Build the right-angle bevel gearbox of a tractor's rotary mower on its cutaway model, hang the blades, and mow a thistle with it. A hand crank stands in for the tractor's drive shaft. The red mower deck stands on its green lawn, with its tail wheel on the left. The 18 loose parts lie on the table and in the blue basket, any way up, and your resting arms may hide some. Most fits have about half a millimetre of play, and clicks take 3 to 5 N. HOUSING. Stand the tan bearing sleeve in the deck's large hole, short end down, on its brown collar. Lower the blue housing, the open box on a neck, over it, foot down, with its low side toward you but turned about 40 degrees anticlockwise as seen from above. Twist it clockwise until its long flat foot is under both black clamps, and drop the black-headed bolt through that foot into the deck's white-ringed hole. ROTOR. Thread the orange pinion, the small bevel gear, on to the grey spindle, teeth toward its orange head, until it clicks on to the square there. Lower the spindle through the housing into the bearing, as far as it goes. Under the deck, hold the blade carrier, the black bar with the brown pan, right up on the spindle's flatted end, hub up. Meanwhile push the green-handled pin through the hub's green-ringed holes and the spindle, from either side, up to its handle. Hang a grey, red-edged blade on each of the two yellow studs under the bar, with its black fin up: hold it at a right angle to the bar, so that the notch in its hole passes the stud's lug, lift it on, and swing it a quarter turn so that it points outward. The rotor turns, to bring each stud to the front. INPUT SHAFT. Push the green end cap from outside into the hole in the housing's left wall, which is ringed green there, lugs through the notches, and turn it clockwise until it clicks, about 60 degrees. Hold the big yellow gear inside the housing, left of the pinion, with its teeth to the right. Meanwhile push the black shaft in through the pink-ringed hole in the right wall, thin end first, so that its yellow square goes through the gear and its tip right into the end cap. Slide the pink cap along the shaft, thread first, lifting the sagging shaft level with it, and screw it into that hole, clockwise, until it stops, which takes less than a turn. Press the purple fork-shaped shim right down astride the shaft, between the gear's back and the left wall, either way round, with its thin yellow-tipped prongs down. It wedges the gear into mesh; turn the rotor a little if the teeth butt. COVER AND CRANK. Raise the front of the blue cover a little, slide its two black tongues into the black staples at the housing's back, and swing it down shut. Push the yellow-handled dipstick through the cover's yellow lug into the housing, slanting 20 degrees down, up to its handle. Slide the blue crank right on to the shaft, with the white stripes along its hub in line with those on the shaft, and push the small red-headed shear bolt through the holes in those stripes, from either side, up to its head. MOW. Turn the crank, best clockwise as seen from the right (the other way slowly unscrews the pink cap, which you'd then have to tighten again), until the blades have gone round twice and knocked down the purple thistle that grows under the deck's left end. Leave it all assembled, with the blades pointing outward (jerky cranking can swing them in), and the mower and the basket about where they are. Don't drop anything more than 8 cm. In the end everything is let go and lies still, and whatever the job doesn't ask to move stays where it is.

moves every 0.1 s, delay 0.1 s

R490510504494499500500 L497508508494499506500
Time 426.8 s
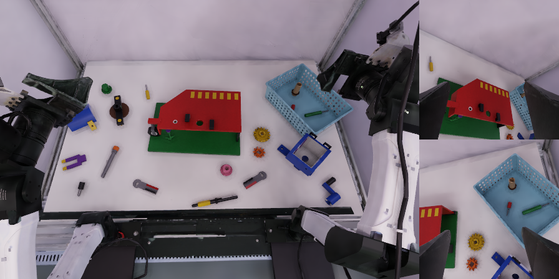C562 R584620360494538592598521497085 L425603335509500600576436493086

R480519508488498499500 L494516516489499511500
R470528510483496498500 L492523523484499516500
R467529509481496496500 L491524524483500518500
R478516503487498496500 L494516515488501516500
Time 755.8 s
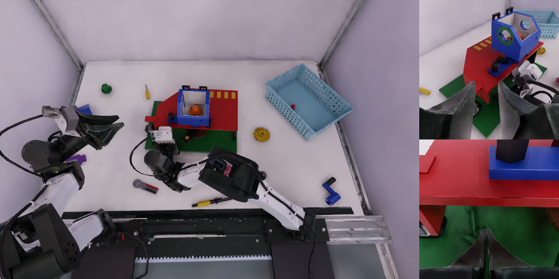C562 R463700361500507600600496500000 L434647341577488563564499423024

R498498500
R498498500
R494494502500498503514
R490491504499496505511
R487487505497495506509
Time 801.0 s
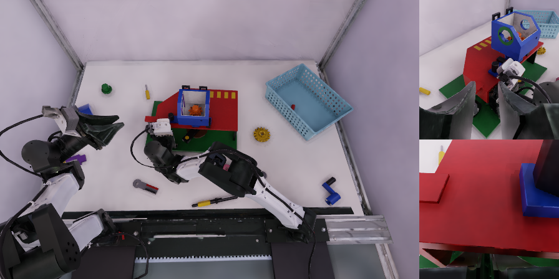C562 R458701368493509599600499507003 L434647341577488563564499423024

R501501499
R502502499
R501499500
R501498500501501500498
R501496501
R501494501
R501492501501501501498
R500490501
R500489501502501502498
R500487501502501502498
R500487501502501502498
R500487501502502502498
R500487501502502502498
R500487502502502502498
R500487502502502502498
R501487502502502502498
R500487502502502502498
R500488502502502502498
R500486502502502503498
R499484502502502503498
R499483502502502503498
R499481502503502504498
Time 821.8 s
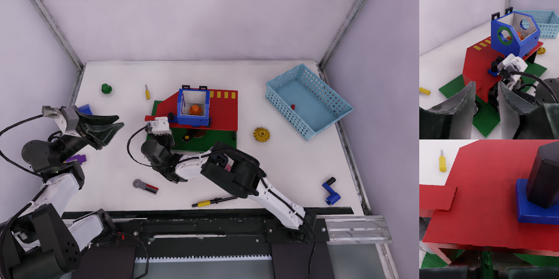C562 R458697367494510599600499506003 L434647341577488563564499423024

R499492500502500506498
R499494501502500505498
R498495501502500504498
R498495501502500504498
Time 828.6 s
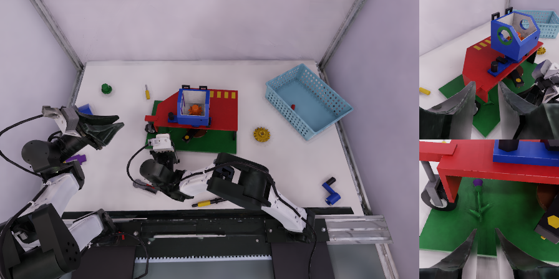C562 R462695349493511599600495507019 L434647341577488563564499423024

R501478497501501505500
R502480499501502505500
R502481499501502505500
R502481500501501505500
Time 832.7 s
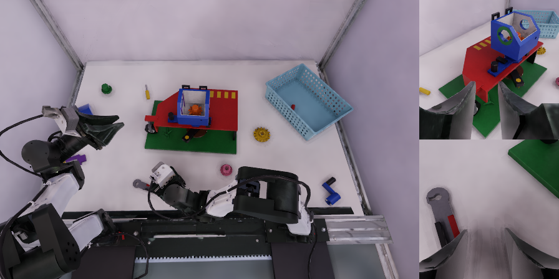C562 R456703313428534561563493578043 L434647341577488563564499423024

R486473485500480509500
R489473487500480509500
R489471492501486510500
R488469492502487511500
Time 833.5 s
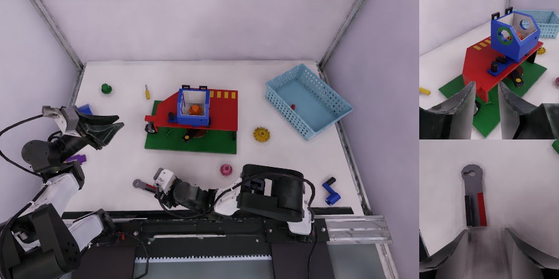C562 R456706306415537539541498591043 L434647341577488563564499423024

R490468495503490510500
R490468498503494510500
R490468501503496510500
R490469502503497510500
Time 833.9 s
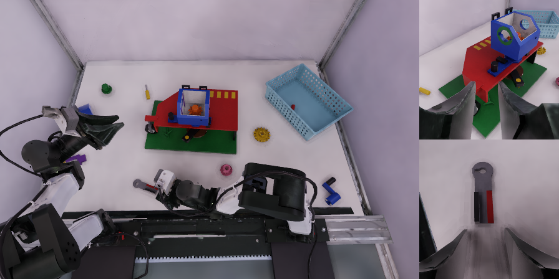C562 R456705304413536534536499593043 L434647341577488563564499423024

R490469503503497510500
R491469503503498510500
R492471504503498509500
R494480502502499506500
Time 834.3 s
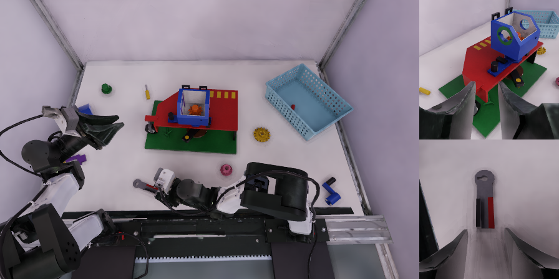C562 R454700305411530533534500594043 L434647341577488563564499423024

R497492501501499503500
hold
R500505500
R501505500
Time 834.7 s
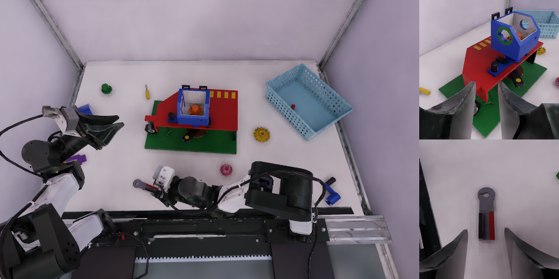C562 R453696305409526532533500594043 L434647341577488563564499423024

R501506500
R501506500
R501506500
R501505500
R501505500
R501505500
R501505500
R501505500
R501504500
R500503500
hold
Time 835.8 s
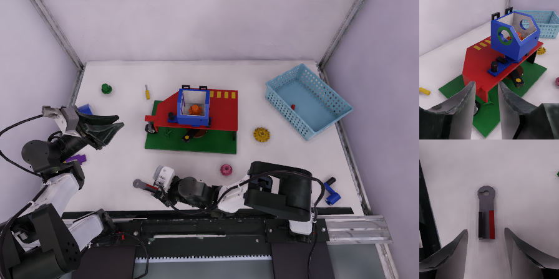C562 R453697305409527532533500594043 L434647341577488563564499423024

hold
hold
hold
hold
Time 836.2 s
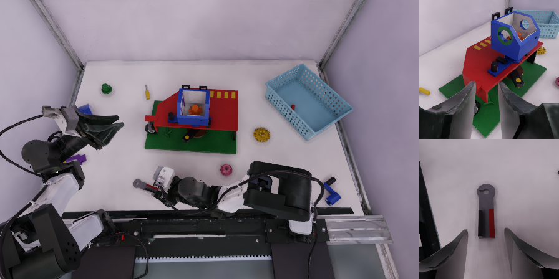C562 R453698305409528532533500594043 L434647341577488563564499423024

hold
R491503503499502501500
R484507505498504502500
R482507506498504503500
R483505507499503503500
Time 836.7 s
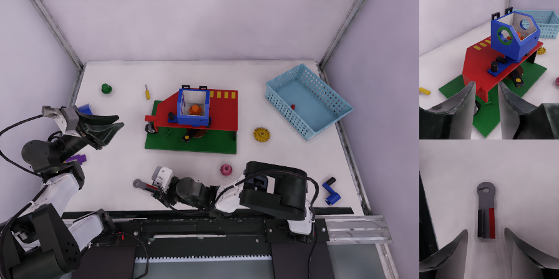C562 R451702306411530533534500594043 L434647341577488563564499423024

R486500507501502504500
R485497507501501505500
R485496506502501505500
R486495506502501505500
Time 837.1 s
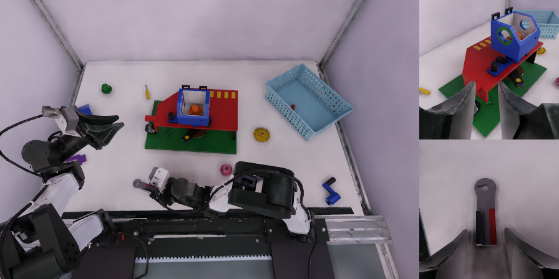C562 R449706306411532533535500594043 L434647341577488563564499423024

R488490505502501505500
R489493504502500504500
R490495505502500504500
R489497505502500503500
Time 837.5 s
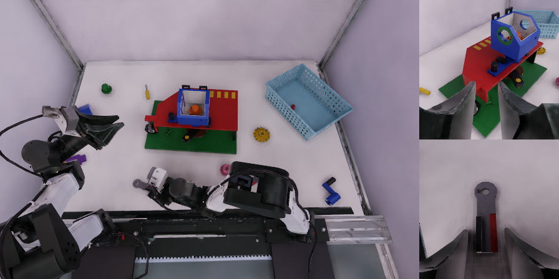C562 R447706307411530533535500594043 L434647341577488563564499423024

R491497504502500503500
R494497502
R496498501
R496497501
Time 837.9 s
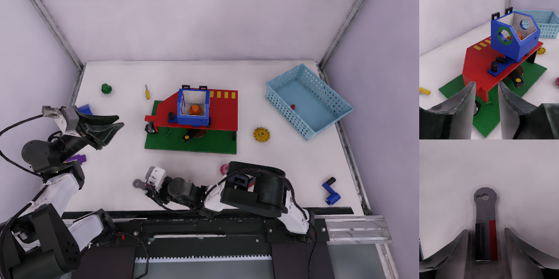C562 R446706308410529533535500594043 L434647341577488563564499423024

R496497501
R496497501
R497497501
R497498501
R498498501
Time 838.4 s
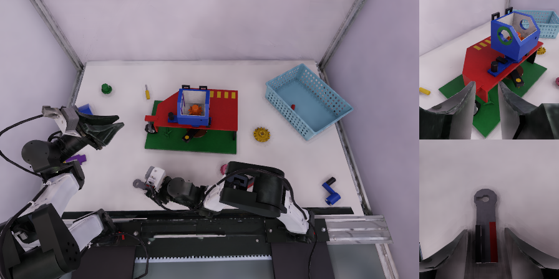C562 R445706308410528534535500594043 L434647341577488563564499423024

R499498501
R499497500
R500498500
R500498500
R500498500
R500498500
R500498500
R500498500
R500498500
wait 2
R500499500500500500460
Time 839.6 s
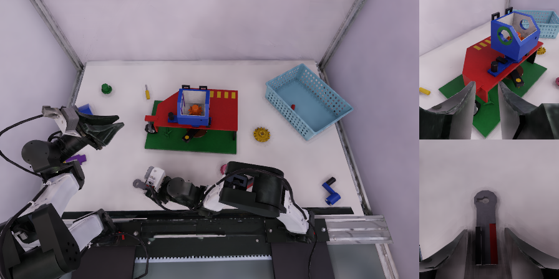C562 R445706308410528534535500594043 L434647341577488563564499423024

R500499500500500500460
R500499500500500500468
R500499500499500500477
R500499500499500500477
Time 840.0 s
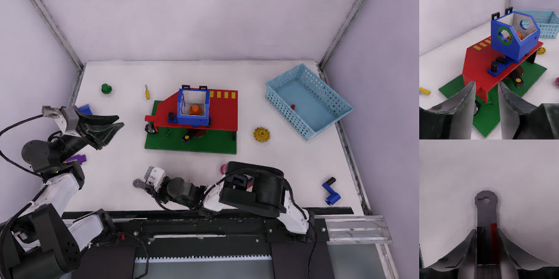C562 R445706308410528534535500594023 L434647341577488563564499423024

R500499500499500500477
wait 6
R502486500500501499490 L509511505499503501500
R505474501500501497490 L518522509497506503500
R515470507500503498490 L526533510495509503500
R525471513500505499490 L529539510494509504500
R532484517499506499490 L525537509495508504500
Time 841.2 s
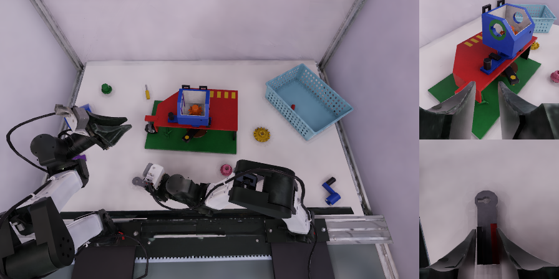C562 R446696310410526535536500593023 L440654343582492556556497417024

R540503518498507496490 L526537505496508505500
R541510517498507496490 L527538502496509505500
R538509515498507498490 L527536499496509505500
R537504515499507500490 L528537495496510506500
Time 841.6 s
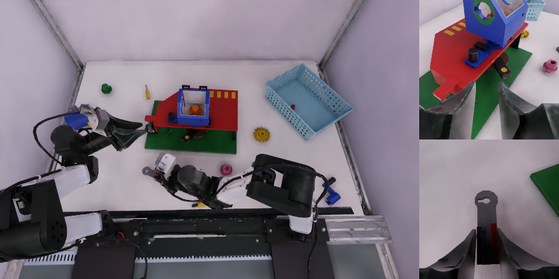C562 R458696317414530542544500590023 L449664344588498548547494412024

R536499515500506502490 L528537491496511506500
R530496512500505503490 L524532491497510505500
R532494512501505503490 L524534488497511505500
R533493511502506503490 L524534486497512505500
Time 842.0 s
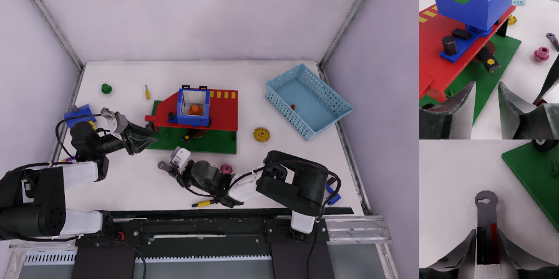C562 R468697322418531548550500586023 L457674342592504539539491408024

R538495510502506503490 L525533484498512505500
R540496510502506503490 L523532483498512505500
R538497510502506503490 L519527484499510504500
R535497508503505503490 L516523485499508504500
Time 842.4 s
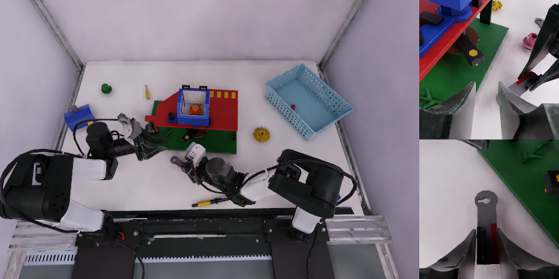C562 R480697327422531554557501582023 L464683339596509528529489405024

R522496504503503502490 L510515489500506503500
R518497506503502502490 L506510492500504502500
R515498508503501502490 L502506494
R515500507 L502505495
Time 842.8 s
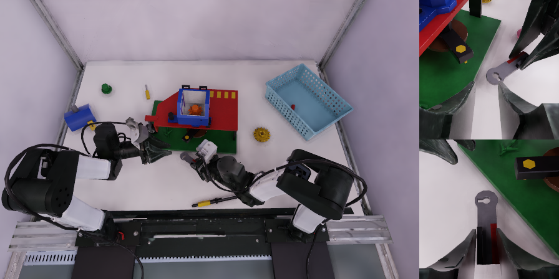C562 R486696329423529557560501580023 L466686337596511525526490404024

R512502509 L502504495
R504502507 L502504495
R501502507503498500490 L502503495
R500504506 L502503496
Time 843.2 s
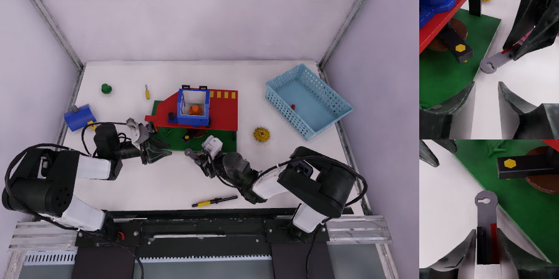C562 R489696333424528559562502579023 L466686337596511524525491404024

R499505507 L501502496
R498505508 L500501497
R496503510 L500500497
R495501510
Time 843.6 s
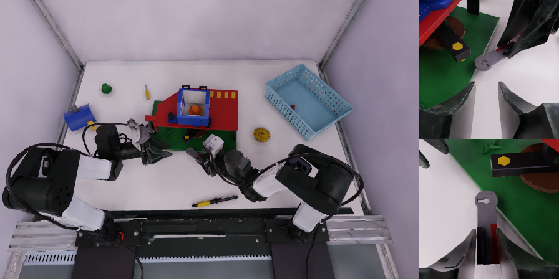C562 R490698335425529559562501579023 L466687336596512524525490404024

R494500506503498501490
R495499504503498501490
R495499502
R496499502
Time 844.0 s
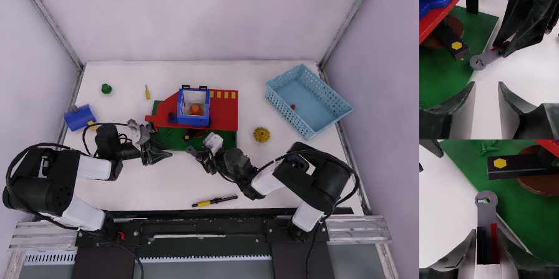C562 R490698336424529558561502579023 L467687336597512523525489404024

R496499502
R496499503
R497500502
R498499502
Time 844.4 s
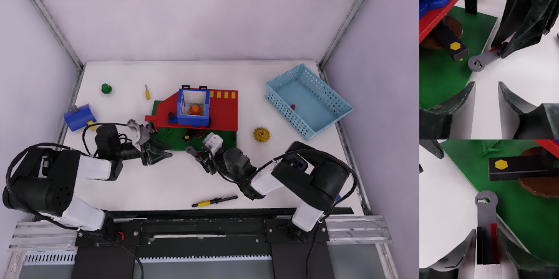C562 R489698336424528558561501579023 L467687336597512523524489403024

hold
hold
hold
hold
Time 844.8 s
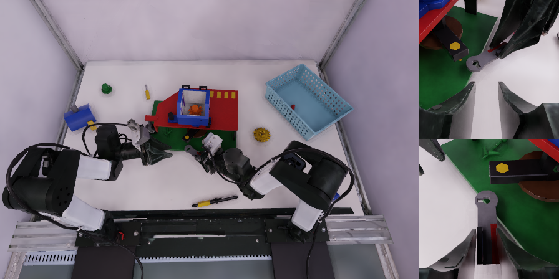C562 R489698337423527558560500580023 L467687336597512523524489403024

hold
R501504503498500498490
R501507506497500497490
R501507510497500496490
R501510511497499495490
R502512505497499495490
